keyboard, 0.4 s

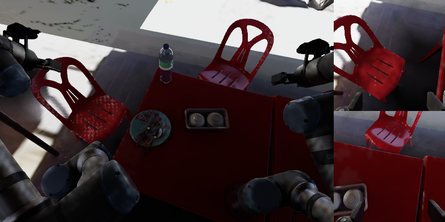R 451 560 464, 5 88 47, 100 -1 -9, 87. L -454 552 522, 2 88 48, 100 0 -4, 87. Camera 974, 1 85 52, 100 -1 0

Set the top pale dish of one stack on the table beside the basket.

R> a71 f86 w50 k10 q3 j2
